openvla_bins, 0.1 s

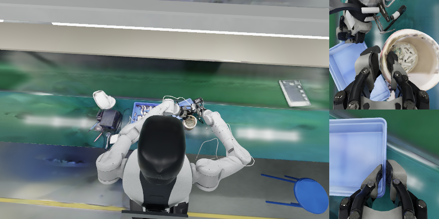R 271 -22 1285, -35 -36 86, 91 -37 21, 6. L 202 51 1142, 73 27 63, -5 94 -34, 11. Camera 1234, 1 -37 -93

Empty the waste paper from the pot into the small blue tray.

128 128 128 128 128 128 0 124 107 131 140 125 129 0
